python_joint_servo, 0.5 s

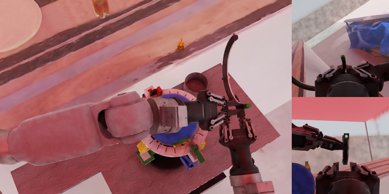R joints -58 38 -26 117 32 28 38, 493 -123 167, 93 29 22, 32 -94 -12, 30. L joints 18 -48 32 -119 -31 33 14, 454 -139 210, 41 -84 -35, -85 -22 -47, 10. Camera 99 29 882, 45 8 -89, 18 -98 0
right.servo_j([-1.014, 0.656, -0.461, 2.035, 0.561, 0.484, 0.656])
right.gripper.move(0.030)
left.servo_j([0.307, -0.845, 0.552, -2.079, -0.540, 0.574, 0.239])
left.gripper.move(0.010)

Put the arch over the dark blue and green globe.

right.servo_j([-1.016, 0.689, -0.420, 2.017, 0.576, 0.454, 0.623])
right.gripper.move(0.026)
left.gripper.move(0.000)
